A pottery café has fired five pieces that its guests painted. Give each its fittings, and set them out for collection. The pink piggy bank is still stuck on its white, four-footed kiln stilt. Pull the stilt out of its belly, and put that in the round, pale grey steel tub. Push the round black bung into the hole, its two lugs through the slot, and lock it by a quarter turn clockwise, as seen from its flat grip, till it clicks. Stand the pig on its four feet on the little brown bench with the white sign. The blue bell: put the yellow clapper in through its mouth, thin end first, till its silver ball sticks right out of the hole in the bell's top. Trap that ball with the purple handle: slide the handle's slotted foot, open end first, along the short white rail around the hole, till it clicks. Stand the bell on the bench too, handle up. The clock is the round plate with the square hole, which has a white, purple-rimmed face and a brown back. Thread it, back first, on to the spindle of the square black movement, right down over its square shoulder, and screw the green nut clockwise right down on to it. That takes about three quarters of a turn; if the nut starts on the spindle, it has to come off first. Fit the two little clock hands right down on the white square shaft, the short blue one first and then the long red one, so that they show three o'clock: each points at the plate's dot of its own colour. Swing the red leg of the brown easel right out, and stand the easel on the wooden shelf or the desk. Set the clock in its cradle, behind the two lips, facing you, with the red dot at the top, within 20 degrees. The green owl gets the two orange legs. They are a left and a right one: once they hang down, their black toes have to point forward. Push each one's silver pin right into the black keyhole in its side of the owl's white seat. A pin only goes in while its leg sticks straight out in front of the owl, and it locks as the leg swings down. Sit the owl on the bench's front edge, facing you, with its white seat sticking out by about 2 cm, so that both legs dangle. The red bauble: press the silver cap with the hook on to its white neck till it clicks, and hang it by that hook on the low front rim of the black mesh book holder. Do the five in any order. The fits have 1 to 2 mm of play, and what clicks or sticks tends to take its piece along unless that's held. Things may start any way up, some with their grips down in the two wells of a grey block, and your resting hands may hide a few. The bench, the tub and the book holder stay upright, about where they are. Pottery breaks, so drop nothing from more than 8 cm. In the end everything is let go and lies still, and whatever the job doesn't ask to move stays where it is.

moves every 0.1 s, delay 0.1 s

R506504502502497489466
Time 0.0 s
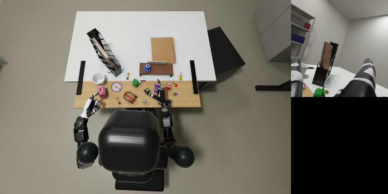C571 R514730355430461560571472565097e545765257 L426735329577445532476521595095e405760234

R511511503503495478466
R521516506505494468489
R525518507505494464500e572484521
R528517508506494463500e575477523
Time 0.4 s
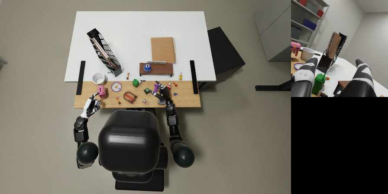C571 R517735355415486551551448569063e561762261 L426735329577445532476521595095e405760234

R530517509506494462500
R531516510506494463500
R529515509506493464500
R528514509506494464500e554458524
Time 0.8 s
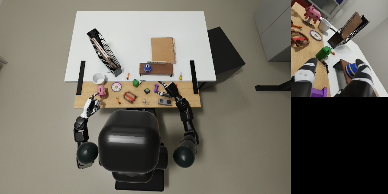C571 R525741357413521544517429568063e582753268 L426735329577445532476521595095e405760234

R528512509506494464500e552453524
R533509511508495463500
R533506513508495464500
R528508511507494465500e528455524
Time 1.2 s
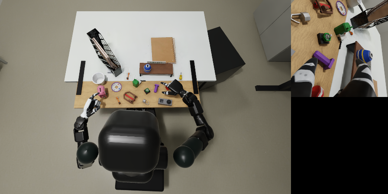C571 R536750359433563538470429564063e599737277 L426735329577445532476521595095e405760234

R525508510507493465500e523454524
R528504513508494465500
R528501514508494466500
R522505511507493467500e506464523
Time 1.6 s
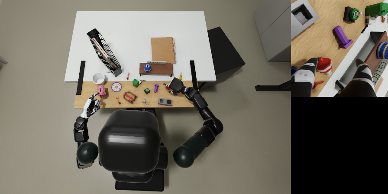C571 R544755360461585537437447556063e605724284 L426735329577445532476521595095e405760234

R519507510507493467500e503465523
R519501512508493468500
R515499513508493471500
R510501510506494476500
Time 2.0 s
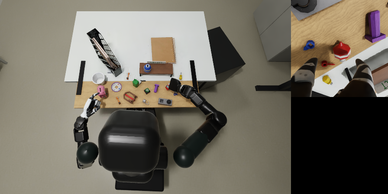C571 R554760363505591541412484545063e606713292 L426735329577445532476521595095e405760234

R506504506504495481500e493480518
R502504504503496486500e495479515
R503495509504498490500
R501492509503499496500
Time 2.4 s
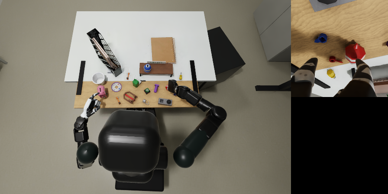C571 R556764363520588542408502539063e604708297 L426735329577445532476521595095e405760234

R499498503
hold
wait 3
R489507503
R481511505
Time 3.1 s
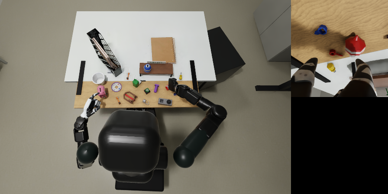C571 R556763365522587545408504539063e602707299 L426735329577445532476521595095e405760234

R477513504
R482509502e488494513
R489510502e492489511
R494505507
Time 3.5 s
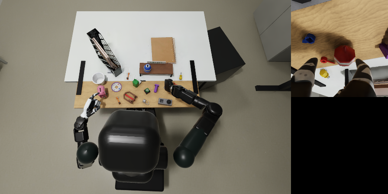C571 R550769364523587543408505538063e599708302 L426735329577445532476521595095e405760234

R495503509
R496507504
R496508502501500500500e495495506
R497507502e496492506
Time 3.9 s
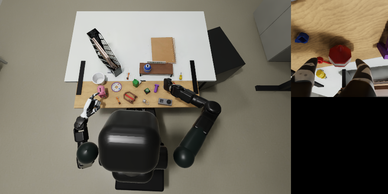C571 R549771367523586545408504539063e597706304 L426735329577445532476521595095e405760234

R498503504
R497501506
R498504502
R498503500499500501460
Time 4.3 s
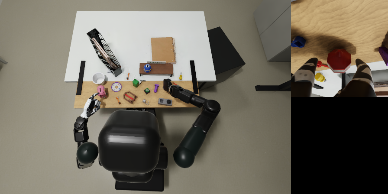C571 R549772368523586545408504539063e596705306 L426735329577445532476521595095e405760234

R499502500499500500460e499496502
R500501500500500500463e499496502
R499501500500500500465
R500501500500500500465
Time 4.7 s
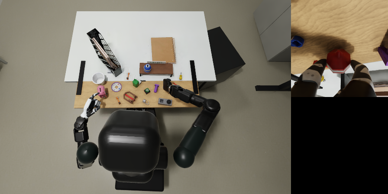C571 R548772368523586545408504538041e596704306 L426735329577445532476521595095e405760234

R500501500500500500465
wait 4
R501486499 L514495502503504511460
R502472498 L528489505505509521460
R502470501 L538488507508513528485
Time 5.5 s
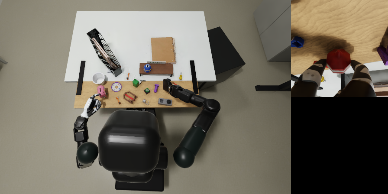C571 R547770367522587543408504538041e596703306 L431734330585455527477515596055e403759237

R504473505 L542491508510514531500
R503484503 L543496508509514532500
R502492502e500486503 L543499508509514532500
R502496501e499487504 L544502508510515532500
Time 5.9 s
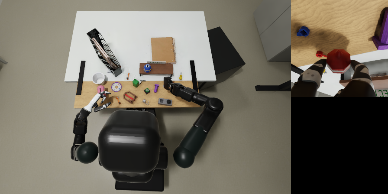C571 R548764367523587544408504539041e597699307 L445734332599489510490499599055e395756249

R500493503 L544504508510515531500
R499492504 L545507508510515531500
R499496501 L546509508510515531500
L547513509510515531500
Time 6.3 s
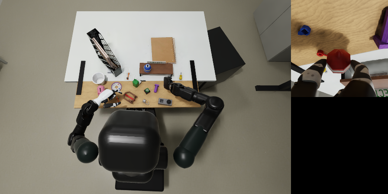C571 R548764368523586545408505539042e597696307 L462740334594534493512487598055e392751268

L547516510510515531500e529491563
L548519509509516531500e540493559
Re499493502 L553520507509516529500
Re498493503 L552525507509516528500
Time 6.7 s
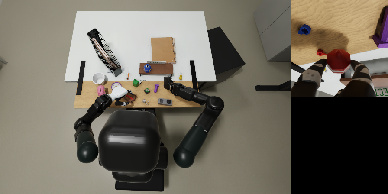C571 R548763368523586545408505539042e597696307 L478750337566573485536486592055e402747289

R499497502 L550528506508516528500
R499498502 L541527505506512524500
L535524504505510519500
L525518503504507513500
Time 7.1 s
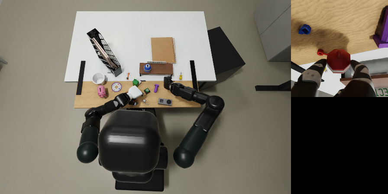C571 R548763368523586545408504538042e597694308 L495764339530594486556494583055e419743304

L517514502503505508500
L509507501502503504500
L504502500
hold
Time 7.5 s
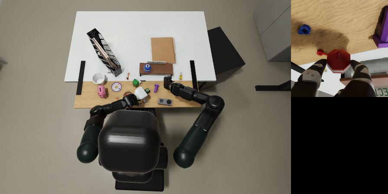C571 R548763368523586545408504538042e597694308 L499768339523597487560497580055e425742307

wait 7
L502506499
L503511499
L504513497
L503512496
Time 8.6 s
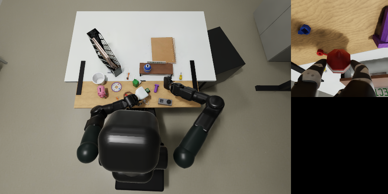C571 R548763368523586545408504538042e597694308 L500769340522597489560495580055e426742306

L502508497
L501507498
L501508499
L500509498
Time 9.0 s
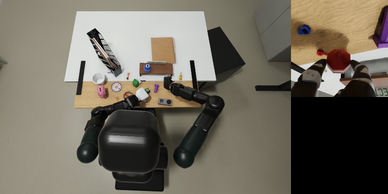C571 R548763368523586545408504538042e597694308 L501772340522597489560496580055e426744305

L500507498
L500506498
L500504499e502506494
L500503499e502505494
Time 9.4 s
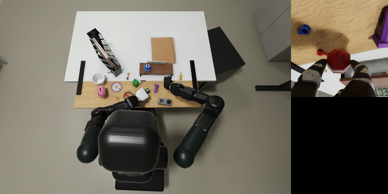C571 R548763368523586545408504538042e597694308 L501774339522597489561496579055e426745304

L501502498
hold
hold
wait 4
L500500500499500499460
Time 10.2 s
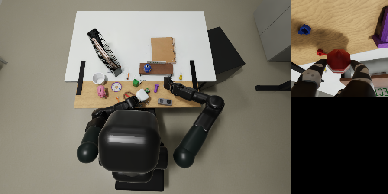C571 R548763368523586545408504538042e597694308 L501775339522597488561496579055e427746303

L500500500499500499460
L500500500500500500476
L500500499500501500481
L500500499500501500481
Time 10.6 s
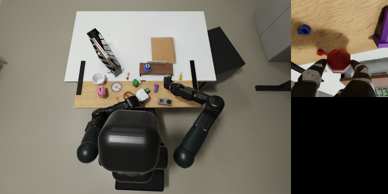C571 R548763368523586545408504538042e597694308 L501775339522597488561496580025e427746303

L500500500500500500481
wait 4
R487493495509495496490 L496479500500500499490
R474487491517489493490 L493459501500500498490
R462482484522483491490 L477449500500499486490
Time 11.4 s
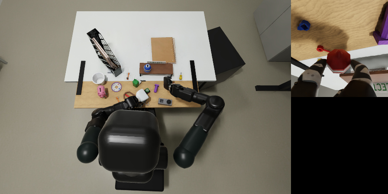C571 R546760368525578557406505534042e596695309 L500769337523596485561498579025e423745302

R457479482525481490490 L462450497499498476490
R454478480525481491490 L447458498498495471490
R453479480525481491490 L445463498496494469490
R453480480525481490490 L449467500496493469490
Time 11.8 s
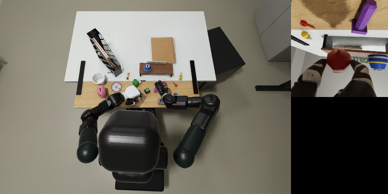C571 R530749364518545587402513513042e590698312 L487748335560577480556477580025e407745296

R453480481525481490490 L453471502495491469490
R453480482525481490490e478524505 L461474502494490468490
R454480482526481490490e480524503 L468476503494490467490
R459484482524483490490 L475478504494490467490
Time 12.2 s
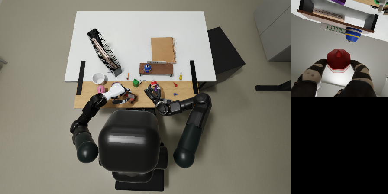C571 R513738359497506600405530495042e582703315 L474733336591539482533462586025e395749280

R461484484523484490490 L479479506493489467490
R466481489521486493490 L487480508491489467490
R471482492518488494490 L492481509490489467490
R479486495514492495490 L500481511489489467490
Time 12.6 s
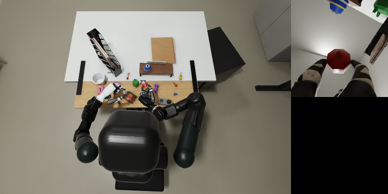C571 R501733353478484596411543487042e576705317 L468724339600498492507463593025e400756269

R484489496510494497490 L506482513487490466490
R491493498505497499490 L516482515485492467490
R496496500 L523482518484494468490
R499498500 L533484521483498470490
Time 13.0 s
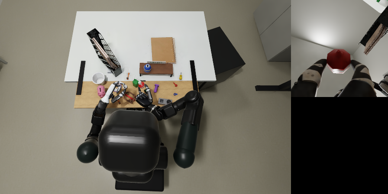C571 R496730352471475592413548486042e573704319 L470718346589457511481487597025e418763265

L540489525482501471490
Re496495502 L541496521486504479490
Re496495503 L539503515491506487490
R499497501 L525510507495504494490e510498505
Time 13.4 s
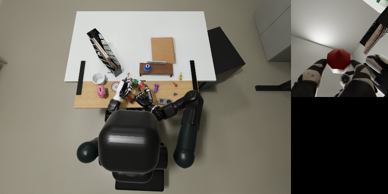C571 R496731352470475592414549486042e572703319 L484716353572435523482515597025e440765266

L514515502498501498490e497500499
L506511499
L502506500
hold
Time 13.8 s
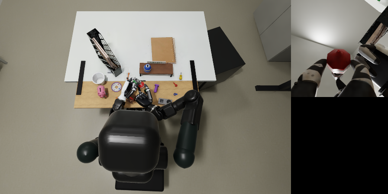C571 R496730352470474592414549486042e572703320 L489719354570433524485519597025e442765267

hold
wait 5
L500498502502501501490
L500496503504502503490
L499497502502502502490
